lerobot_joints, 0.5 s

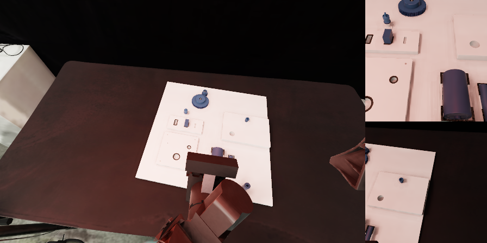R joints -1 71 71 -41 -1 1, 331 -252 221, 75 1 -66, -1 -100 -2, 27. L joints -47 102 55 6 -31 -24, 346 -19 44, 82 -13 -56, -15 -99 1, 26. Camera 225 38 528, 53 0 -85, 1 -100 1
{"right_j1.pos": -0.5, "right_j2.pos": 70.6, "right_j3.pos": 70.9, "right_j4.pos": -41.5, "right_j5.pos": -0.9, "right_j6.pos": 0.7, "right_grip.pos": 36, "left_j1.pos": -47.1, "left_j2.pos": 101.8, "left_j3.pos": 54.9, "left_j4.pos": 6.2, "left_j5.pos": -30.9, "left_j6.pos": -24.5, "left_grip.pos": 35}

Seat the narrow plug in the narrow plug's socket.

{"right_j1.pos": -0.5, "right_j2.pos": 70.6, "right_j3.pos": 70.9, "right_j4.pos": -41.5, "right_j5.pos": -0.9, "right_j6.pos": 0.7, "right_grip.pos": 36, "left_j1.pos": -47.0, "left_j2.pos": 103.4, "left_j3.pos": 54.8, "left_j4.pos": 6.0, "left_j5.pos": -29.3, "left_j6.pos": -24.3, "left_grip.pos": 35}
